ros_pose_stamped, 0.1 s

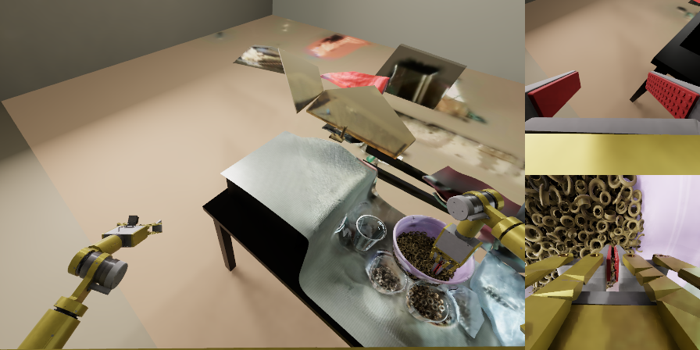R 410 -613 63, -11 -7 -99, -85 -51 13, 4. L 564 422 127, 73 1 -68, 0 -100 -2, 83. Base. Camera 60 0 927, 68 0 -73, 0 -100 0
right_pose: {position: {x: 0.4102, y: -0.6131, z: 0.0626}, orientation: {x: 0.868, y: -0.492, z: -0.032, w: 0.059}}
right_gripper: {position: 0.0038}
left_pose: {position: {x: 0.5638, y: 0.4221, z: 0.1267}, orientation: {x: -0.918, y: 0.003, z: -0.398, w: 0.007}}
left_gripper: {position: 0.0830}
base: {forward: 0.0000, left: 0.0000, turn_left: 0.000}

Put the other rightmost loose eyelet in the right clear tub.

right_pose: {position: {x: 0.4112, y: -0.6130, z: 0.0635}, orientation: {x: 0.868, y: -0.492, z: -0.030, w: 0.057}}
right_gripper: {position: 0.0000}
left_pose: {position: {x: 0.5638, y: 0.4221, z: 0.1267}, orientation: {x: -0.917, y: 0.003, z: -0.398, w: 0.007}}
